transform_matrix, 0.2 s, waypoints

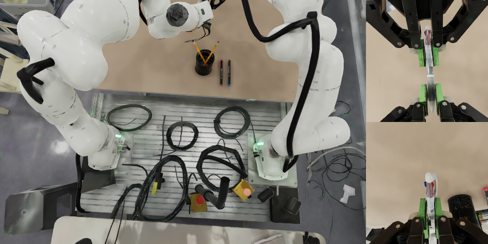R 580 -49 111, -43 20 -88, -42 -91 0, 9. L 527 -24 111, 56 -26 -79, -43 -90 0, 10. Camera -161 21 983, 24 1 -97, 5 -100 0
right matrix: 0.799 -0.425 -0.426 0.580 -0.376 -0.905 0.198 -0.049 -0.470 0.002 -0.883 0.111; gripper: 0.009
left matrix: 0.711 -0.430 0.557 0.527 -0.339 -0.903 -0.264 -0.024 0.617 -0.001 -0.787 0.111; gripper: 0.010

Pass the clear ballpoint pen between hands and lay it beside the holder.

right matrix: 0.798 -0.425 -0.426 0.580 -0.376 -0.905 0.198 -0.049 -0.470 0.002 -0.883 0.111; gripper: 0.003
left gripper: 0.000
